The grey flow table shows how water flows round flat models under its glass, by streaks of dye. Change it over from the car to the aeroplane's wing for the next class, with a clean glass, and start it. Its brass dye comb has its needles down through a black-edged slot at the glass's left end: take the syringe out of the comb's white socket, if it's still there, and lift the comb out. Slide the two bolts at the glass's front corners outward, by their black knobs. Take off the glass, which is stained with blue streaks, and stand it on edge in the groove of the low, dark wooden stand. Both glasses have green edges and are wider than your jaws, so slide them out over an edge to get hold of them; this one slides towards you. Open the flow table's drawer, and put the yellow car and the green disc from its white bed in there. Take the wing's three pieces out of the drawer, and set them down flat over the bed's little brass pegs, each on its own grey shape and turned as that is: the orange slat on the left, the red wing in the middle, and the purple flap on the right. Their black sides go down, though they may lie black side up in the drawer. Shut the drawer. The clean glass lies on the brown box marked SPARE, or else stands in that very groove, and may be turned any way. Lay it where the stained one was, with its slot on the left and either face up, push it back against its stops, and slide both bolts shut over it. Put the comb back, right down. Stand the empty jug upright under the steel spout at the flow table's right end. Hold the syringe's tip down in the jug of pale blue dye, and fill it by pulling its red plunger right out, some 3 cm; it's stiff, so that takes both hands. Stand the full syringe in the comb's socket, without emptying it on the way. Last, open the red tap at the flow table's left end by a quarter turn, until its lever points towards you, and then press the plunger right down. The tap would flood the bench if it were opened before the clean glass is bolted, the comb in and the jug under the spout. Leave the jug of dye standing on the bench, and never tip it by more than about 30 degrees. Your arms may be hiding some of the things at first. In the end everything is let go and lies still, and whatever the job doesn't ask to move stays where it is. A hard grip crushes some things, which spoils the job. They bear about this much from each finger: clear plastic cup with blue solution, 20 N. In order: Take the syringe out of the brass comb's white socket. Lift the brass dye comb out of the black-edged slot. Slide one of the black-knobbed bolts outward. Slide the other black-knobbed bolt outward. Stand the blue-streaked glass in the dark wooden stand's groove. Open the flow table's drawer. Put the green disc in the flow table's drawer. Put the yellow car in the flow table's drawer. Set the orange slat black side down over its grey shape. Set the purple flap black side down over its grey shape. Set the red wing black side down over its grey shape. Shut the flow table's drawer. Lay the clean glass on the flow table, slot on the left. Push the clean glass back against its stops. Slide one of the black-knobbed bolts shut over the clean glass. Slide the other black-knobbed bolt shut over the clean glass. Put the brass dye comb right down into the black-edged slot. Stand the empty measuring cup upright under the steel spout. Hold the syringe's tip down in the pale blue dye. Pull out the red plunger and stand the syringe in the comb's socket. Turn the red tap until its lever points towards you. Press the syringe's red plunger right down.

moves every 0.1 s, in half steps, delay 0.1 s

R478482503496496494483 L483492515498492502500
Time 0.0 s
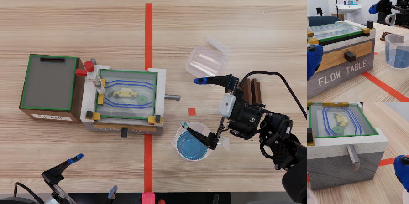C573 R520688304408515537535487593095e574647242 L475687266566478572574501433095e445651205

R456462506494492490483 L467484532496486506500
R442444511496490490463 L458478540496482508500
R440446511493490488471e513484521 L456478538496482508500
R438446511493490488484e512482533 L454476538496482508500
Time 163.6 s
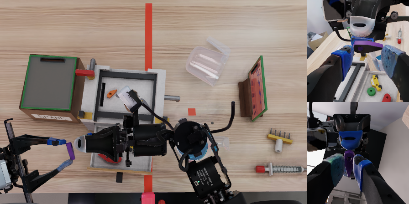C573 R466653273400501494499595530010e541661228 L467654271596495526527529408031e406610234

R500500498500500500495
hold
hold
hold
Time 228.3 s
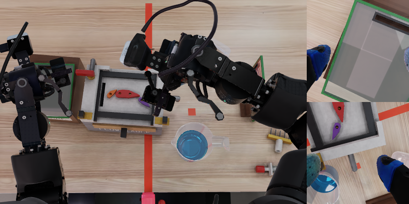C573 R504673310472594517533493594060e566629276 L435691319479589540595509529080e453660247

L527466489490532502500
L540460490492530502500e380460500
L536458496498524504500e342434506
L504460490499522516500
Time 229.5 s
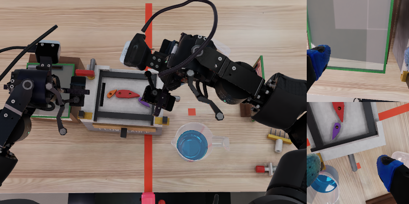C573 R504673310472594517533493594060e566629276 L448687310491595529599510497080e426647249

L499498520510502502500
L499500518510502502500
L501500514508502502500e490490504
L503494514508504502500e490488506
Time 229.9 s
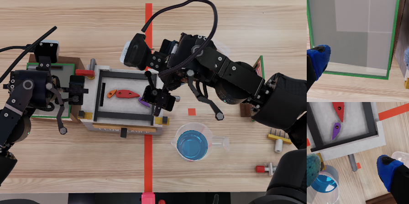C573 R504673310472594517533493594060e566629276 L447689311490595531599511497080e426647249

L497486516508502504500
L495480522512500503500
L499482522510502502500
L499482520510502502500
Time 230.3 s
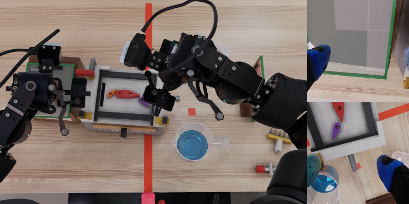C573 R504673310472594517533493594060e566629276 L448690310490595530599511497080e425646249

L499482520510502502500
L501486514508502502500
L500492508
L502496504
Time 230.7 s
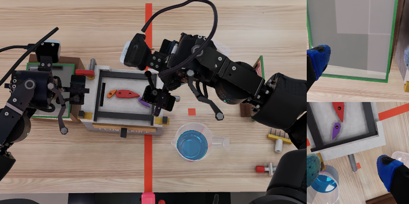C573 R504673310472594517533493594060e566629276 L447688312490594533599512497080e425646249

hold
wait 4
L498508506
L497516512
L496520508
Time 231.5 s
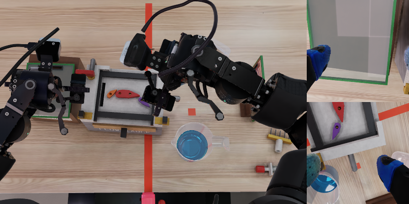C573 R504673310472594517533493594060e566629276 L447688313490593535599512496080e425646249

L500520504
L502526500
L502532498
L494526492
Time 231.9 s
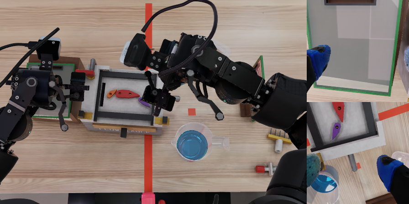C573 R504673310472594517533493594060e566629276 L446691316489593536599513497080e426646250

L486516493
L480508495
L472504497e484486497
L470504497e482484495
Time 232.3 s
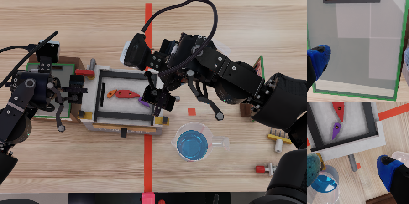C573 R504673310472594517533493594060e566629276 L445694315490593535599512496080e425646249

L466504496
L468504496
L478506495
L482506495
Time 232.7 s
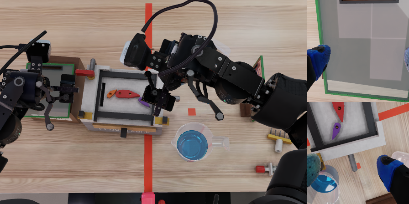C573 R504673310472594517533493594060e566629276 L440693315490593535599512496080e423644248

L482506495
L480506495
L480506495
L484506495
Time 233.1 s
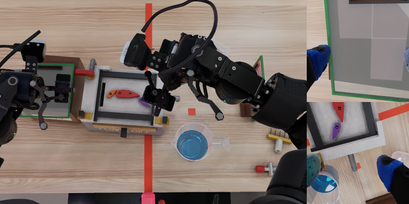C573 R504673310472594517533493594060e566629276 L437693316490593536599512496080e422644247

L490506494
L494506494
L496506494
L496506494
L496506494
L496506496
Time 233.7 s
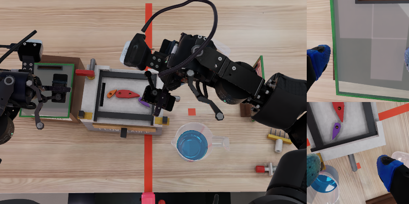C573 R504673310472594517533493594060e566629276 L436693316490593536599512496080e421643247

L498504496
L498504496
L498504498
L500504498
L498502498
L498502498
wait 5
L506500498
L512498497
L514490497
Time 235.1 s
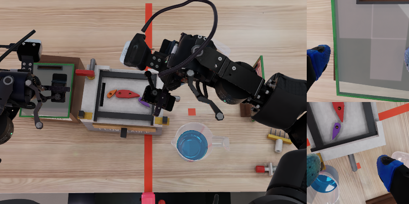C573 R504673310472594517533493594060e566629276 L436693316490593536599512497080e421643247

L518484497
L518474501
L516464505
L518456509506502498500
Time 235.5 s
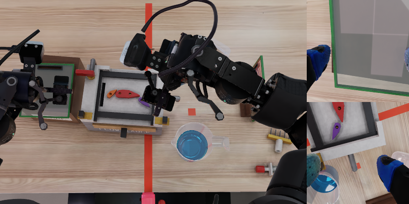C573 R504673310472594517533493594060e566629276 L437693314488594532599513497080e422643247

L521454511506502498500e489480515
L532456508506502498500e491482518
L538458506
L538464506506504498500
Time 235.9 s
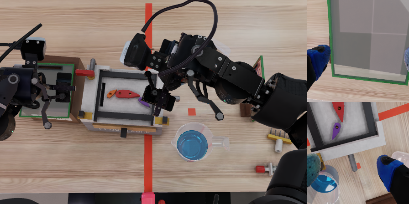C573 R504673310472594517533493594060e566629276 L440687313488594532599513498080e420641249

L532472506506504498500
L526486507504502496500
L522496507504502496500
L514502507
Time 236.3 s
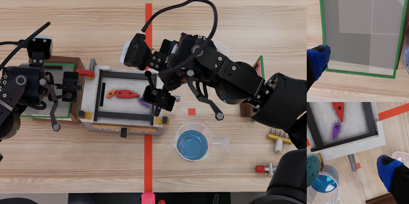C573 R504673310472594517533493594060e566629276 L444685312488594532599513498080e421641251

L512504507
L508508506e498496502
L510508504e498496502
L508502504
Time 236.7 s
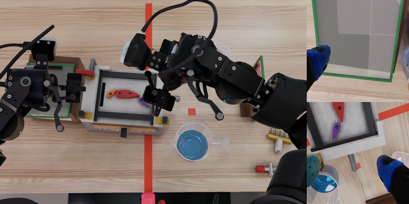C573 R504673310472594517533493594060e566629276 L445688312489594532599513498080e421641251

L504494510
L506492508
L506490508
L508490508
